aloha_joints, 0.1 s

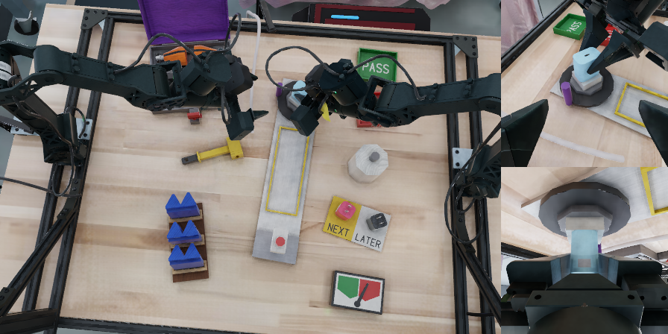R joints -19 99 46 10 12 12, 173 -64 64, 43 61 -67, -81 58 0, 28. L joints 16 92 46 11 -4 -3, 132 39 117, 29 -77 -57, -94 -35 0, 79. Camera -258 27 964, 26 2 -97, 8 -100 0
[0.282, 1.609, 0.807, 0.188, -0.065, -0.046, 1.00, -0.333, 1.725, 0.805, 0.171, 0.218, 0.201, 0.35]

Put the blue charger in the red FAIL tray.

[0.282, 1.609, 0.807, 0.188, -0.065, -0.046, 1.00, -0.332, 1.716, 0.811, 0.155, 0.218, 0.201, 0.24]
